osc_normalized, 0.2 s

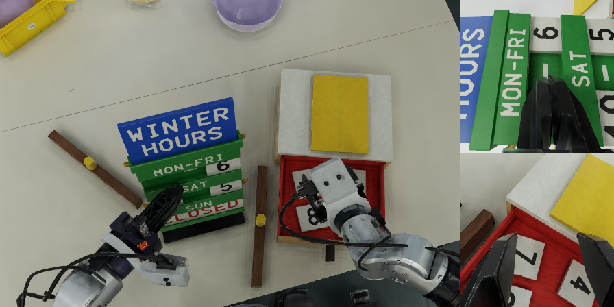R 279 -189 103, 83 6 -56, 19 -96 19, 50. L 273 36 213, 60 -79 -13, -22 0 -98, 0. Camera 77 9 939, 30 -8 -95, -24 -97 0

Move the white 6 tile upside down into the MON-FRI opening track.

[0.031, -0.006, 0.050, -0.107, -0.127, 0.155, -0.31, 0.000, 0.000, 0.000, 0.000, 0.000, 0.000, 1.00]
